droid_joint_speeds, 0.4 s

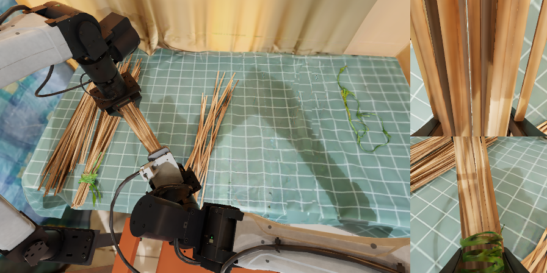R joints 82 120 81 0 42 26, 189 115 120, 74 48 -46, 56 -83 3, 29. L joints -26 114 101 -78 -2 -67, 342 240 126, 2 3 -100, 65 -76 -1, 41. Camera 61 -6 564, 43 6 -90, 7 -100 -4

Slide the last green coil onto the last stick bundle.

[0.00, 0.00, -0.01, 0.00, 0.00, 0.00, 1.00, 0.00, 0.01, 0.01, -0.01, 0.00, -0.01, 1.00]
